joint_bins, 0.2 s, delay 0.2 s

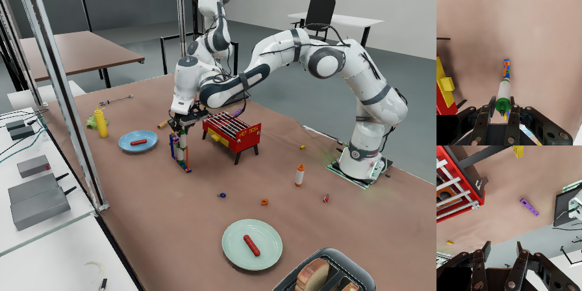R joints 22 -2 25 -133 33 105 56, 175 -144 217, -63 11 -77, -37 -91 18, 53. L joints -37 43 0 -70 -18 122 -115, 593 -1 191, -3 -28 -96, 100 -6 -1, 28. Camera 1126 908 806, -53 -65 -55, -78 63 0

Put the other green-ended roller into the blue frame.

131 127 131 118 122 136 110 158 128 131 127 126 127 133 130 0
